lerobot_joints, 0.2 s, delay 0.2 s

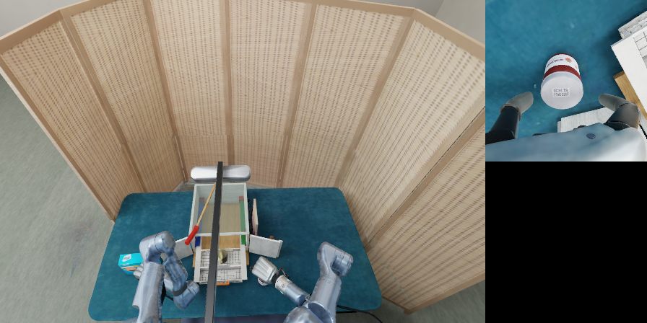R joints 56 -81 -25 -116 -66 80 -64, 288 -142 109, 22 -12 -97, 53 85 2, 76, tips 7 85 132, 0 148 144, -13 85 74, -31 81 76, -47 82 64. L joints -88 -91 2 -119 -64 105 -9, 282 341 152, 21 1 -98, 48 87 11, 90, tips -13 69 135, -3 149 149, 13 71 73, 29 75 69, 47 77 66. Camera -111 -37 1283, 69 -1 -73, 0 -100 1
{"right_j1.pos": 55.9, "right_j2.pos": -81.0, "right_j3.pos": -25.0, "right_j4.pos": -116.0, "right_j5.pos": -66.5, "right_j6.pos": 79.9, "right_j7.pos": -64.2, "right_grip.pos": 73, "right_thumb_x.pos": 7.4, "right_thumb_y.pos": 84.8, "right_thumb_z.pos": 132.4, "right_index_x.pos": 0.3, "right_index_y.pos": 147.7, "right_index_z.pos": 144.5, "right_middle_x.pos": -12.8, "right_middle_y.pos": 85.2, "right_middle_z.pos": 74.4, "right_ring_x.pos": -31.4, "right_ring_y.pos": 81.3, "right_ring_z.pos": 76.1, "right_little_x.pos": -47.4, "right_little_y.pos": 81.7, "right_little_z.pos": 64.2, "left_j1.pos": -88.4, "left_j2.pos": -91.0, "left_j3.pos": 2.1, "left_j4.pos": -119.0, "left_j5.pos": -64.4, "left_j6.pos": 105.4, "left_j7.pos": -9.2, "left_grip.pos": 90, "left_thumb_x.pos": -13.4, "left_thumb_y.pos": 69.5, "left_thumb_z.pos": 135.3, "left_index_x.pos": -2.7, "left_index_y.pos": 148.8, "left_index_z.pos": 148.7, "left_middle_x.pos": 13.4, "left_middle_y.pos": 70.8, "left_middle_z.pos": 73.5, "left_ring_x.pos": 29.5, "left_ring_y.pos": 75.1, "left_ring_z.pos": 68.9, "left_little_x.pos": 47.3, "left_little_y.pos": 76.6, "left_little_z.pos": 66.0}

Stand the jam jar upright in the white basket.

{"right_j1.pos": 55.1, "right_j2.pos": -81.3, "right_j3.pos": -25.6, "right_j4.pos": -114.6, "right_j5.pos": -67.5, "right_j6.pos": 79.8, "right_j7.pos": -63.5, "right_grip.pos": 80, "right_thumb_x.pos": 7.3, "right_thumb_y.pos": 85.3, "right_thumb_z.pos": 132.1, "right_index_x.pos": 0.3, "right_index_y.pos": 147.2, "right_index_z.pos": 144.5, "right_middle_x.pos": -12.8, "right_middle_y.pos": 85.2, "right_middle_z.pos": 74.4, "right_ring_x.pos": -31.4, "right_ring_y.pos": 81.3, "right_ring_z.pos": 76.1, "right_little_x.pos": -47.4, "right_little_y.pos": 81.7, "right_little_z.pos": 64.2, "left_j1.pos": -88.4, "left_j2.pos": -91.0, "left_j3.pos": 2.1, "left_j4.pos": -119.0, "left_j5.pos": -64.4, "left_j6.pos": 105.4, "left_j7.pos": -9.2, "left_grip.pos": 94, "left_thumb_x.pos": -13.4, "left_thumb_y.pos": 70.1, "left_thumb_z.pos": 134.9, "left_index_x.pos": -2.7, "left_index_y.pos": 148.8, "left_index_z.pos": 148.7, "left_middle_x.pos": 13.4, "left_middle_y.pos": 70.8, "left_middle_z.pos": 73.5, "left_ring_x.pos": 29.5, "left_ring_y.pos": 75.1, "left_ring_z.pos": 68.9, "left_little_x.pos": 47.4, "left_little_y.pos": 76.6, "left_little_z.pos": 66.2}
